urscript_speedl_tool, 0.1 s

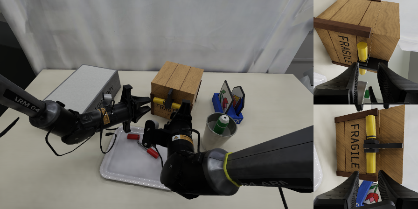R 71 366 292, 10 39 92, 15 -91 37, 28. L -30 362 339, 79 22 57, 10 -97 23, 28. Camera 492, 1 73 68, 100 -1 0

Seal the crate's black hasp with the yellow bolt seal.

speedl(in_tool([0.000, 0.000, 0.000, 0.00, 0.00, 0.00]), a=5) # right
rq_move(182) # right
speedl(in_tool([-0.005, 0.000, 0.003, 0.00, 0.00, 0.00]), a=5) # left
rq_move(183) # left
